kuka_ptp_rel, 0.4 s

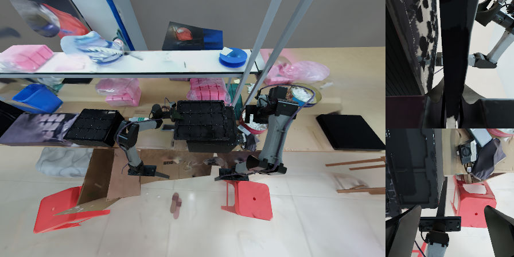R joints -14 87 114 -90 -6 -12, 272 -408 1168, 46 -2 -89, -2 -100 1, 86. L joints -20 113 63 51 66 -89, 353 40 1065, 7 -100 0, -2 0 100, 9. Camera -83 -80 1740, 46 5 -88, 5 -100 -4

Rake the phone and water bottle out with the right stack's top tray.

R: GRIP(86.9)
L: PTP_REL {A1 -0.06, A2 -0.10, A3 0.10, A4 -0.20, A5 0.00, A6 0.25}
L: GRIP(0.0)
